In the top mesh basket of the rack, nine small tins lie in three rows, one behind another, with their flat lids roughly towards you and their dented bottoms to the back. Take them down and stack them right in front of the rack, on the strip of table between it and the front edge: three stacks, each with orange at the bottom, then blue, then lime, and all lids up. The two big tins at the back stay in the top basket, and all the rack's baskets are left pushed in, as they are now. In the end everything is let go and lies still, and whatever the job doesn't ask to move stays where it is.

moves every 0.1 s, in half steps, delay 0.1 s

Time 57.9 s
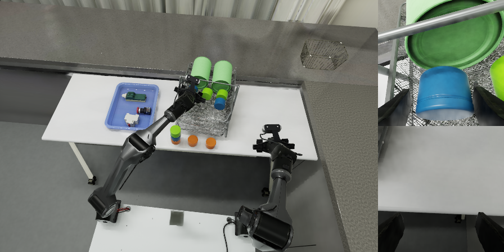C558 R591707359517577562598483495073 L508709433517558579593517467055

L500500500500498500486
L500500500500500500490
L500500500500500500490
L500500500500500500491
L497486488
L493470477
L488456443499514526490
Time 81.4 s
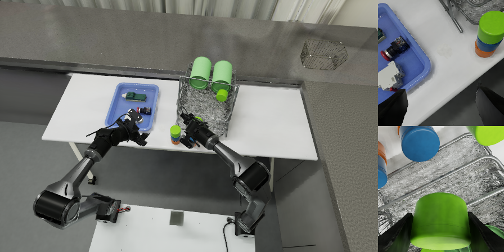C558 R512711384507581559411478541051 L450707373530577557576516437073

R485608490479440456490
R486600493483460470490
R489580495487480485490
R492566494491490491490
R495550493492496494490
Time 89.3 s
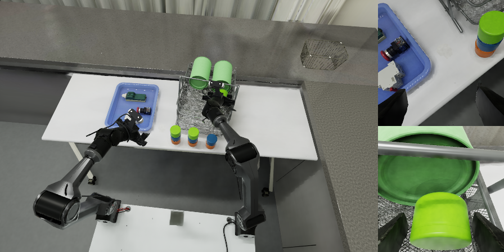C558 R546709427537552577593482467065 L450707373530577557576516437074

R500500500499500502474
R500500500500500500486
R503500499500500500490
R503500499500500500490
R503500499500500500490
R499486488
R496470476
R485458448486482478490
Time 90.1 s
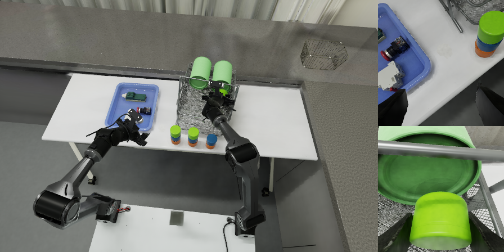C558 R546708426536553577593483468051 L450707373530577557576516437074

R476450424474464457490
R470460410461444434490
R470474406453432422490
R472492407450424416490
R472502407450420416490
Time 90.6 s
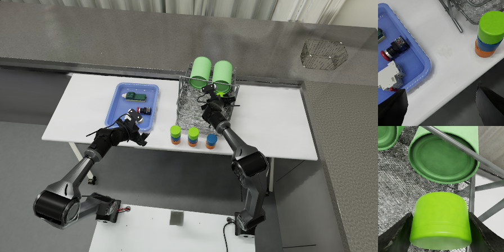C558 R541699410529558576581443512051 L450707373530577557576516437074

R473512409450418416490
R472518411450416418490
R473528414452414419490
R472536415451412421490
R474548421451410423490
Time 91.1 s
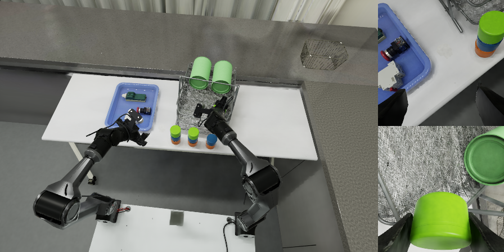C558 R538698393521568571517426566051 L450707373530577557576516437074

R475558423451408423490
R478572434450406425490
R480582444451404426490
R483596461452404428490
R487604472456404430490
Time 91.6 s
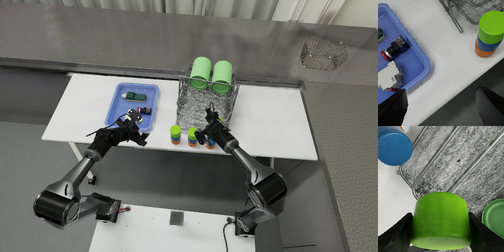C558 R535707381516579560439461568051 L450707373530577557576516437074

R489608486462416440490
R491614496466424446490
R494608499473448463490
R497598501481466475490
R498580499486482487490
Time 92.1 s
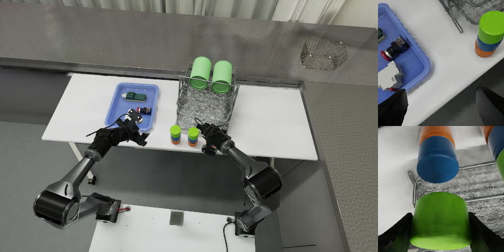C558 R534721380515583553406495535051 L450707373530577557576516437074

R499566497488492492490
R501552494489496495490
R502542492491498496490
R502538492491500496490
R502536492491500496490
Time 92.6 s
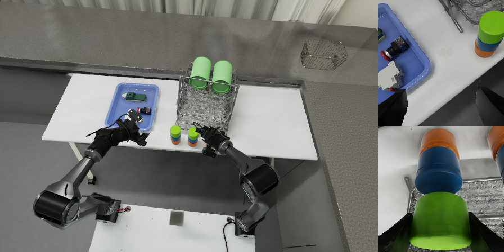C558 R534725380515583554405497531051 L450707373530577557576516437074

R500536491490502497490
R500536491490502497490
R500530491492502498490
R499520493
R498510495
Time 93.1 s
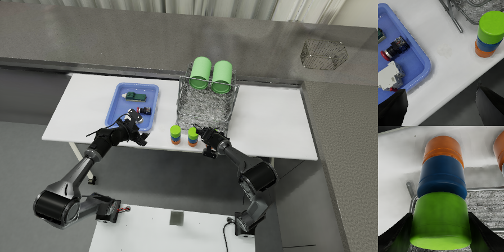C558 R534729380517584551405500531051 L450707373530577557576516437074

R497504496
hold
hold
hold
R498502499500500500505
R498502499
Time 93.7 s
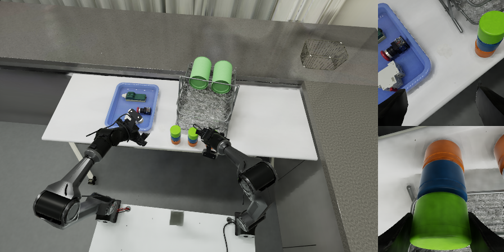C558 R534730379517585550405500532051 L450707373530577557576516437074

R498504499500500500523
R498504499500500500523
R498502499500498500514
R500498500
R496484485
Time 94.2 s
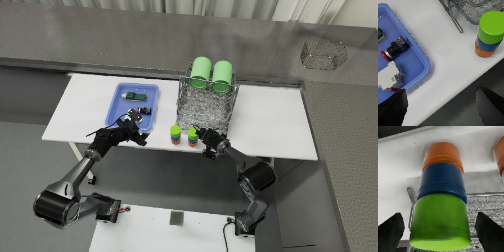C558 R534730379517585550405500532072 L450707373530577557576516437074

R492470472
R492438456506502505500
R500412449512506512500
R518426476518512518500
R533454505519514520500
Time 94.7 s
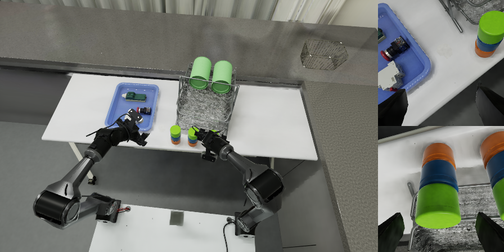C558 R532719372512583555406492532072 L450707373530577557576516437074

R528482516512512512500
R515490514508506506500
R505490509505500503500
R503492508
R503490508
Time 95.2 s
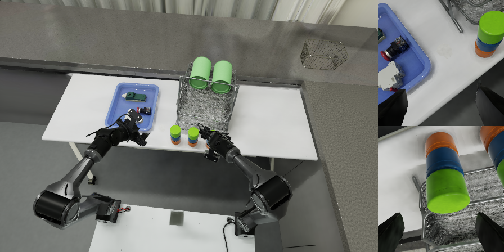C558 R535719373511582557408486537072 L450707373530577557576516437074

R504490506
R502492505
R501494503
hold
hold
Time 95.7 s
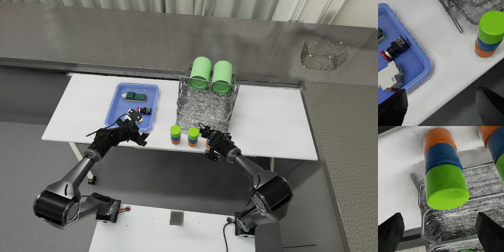C558 R536717374510581558408485537072 L450707373530577557576516437074

hold
hold
hold
hold
hold
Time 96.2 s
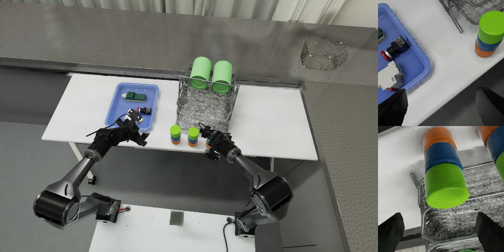C558 R536717374510581558408485537072 L450707373530577557576516437074

hold
hold
hold
hold
hold
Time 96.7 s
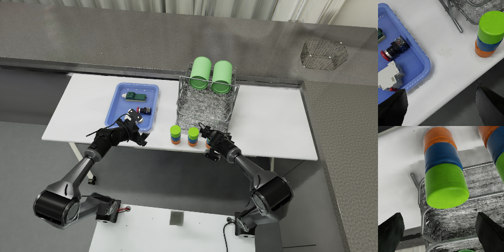C558 R536717374510581558408485536072 L450707373530577557576516437074

hold
hold
hold
hold
hold
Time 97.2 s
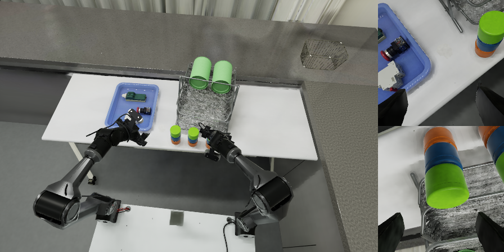C558 R536717374510581558408485536072 L450707373530577557576516437074

done
